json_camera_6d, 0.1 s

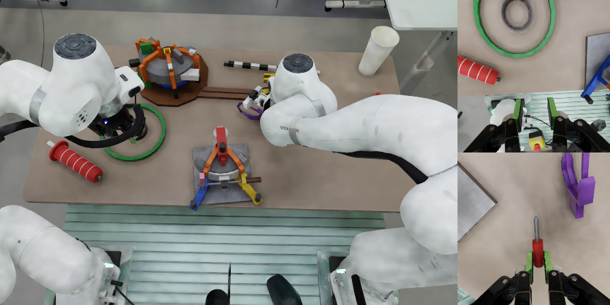R 151 -49 1122, -1 44 90, 52 -76 38, 14. L -267 -35 933, -2 44 90, 100 3 0, 40. Camera 1036, 1 -44 -90
{"right": {"position": [0.151, -0.049, 1.122], "rotation": [-0.853, -0.473, 0.221, 0.521, -0.763, 0.382], "gripper": 0.014}, "left": {"position": [-0.267, -0.035, 0.933], "rotation": [0.024, -0.899, 0.436, 1.000, 0.028, 0.004], "gripper": 0.040}}

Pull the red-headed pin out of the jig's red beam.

{"right": {"position": [0.150, -0.043, 1.136], "rotation": [-0.853, -0.474, 0.219, 0.522, -0.762, 0.382], "gripper": 0.000}, "left": {"position": [-0.267, -0.035, 0.933], "rotation": [0.023, -0.899, 0.436, 1.000, 0.028, 0.004], "gripper": 0.041}}
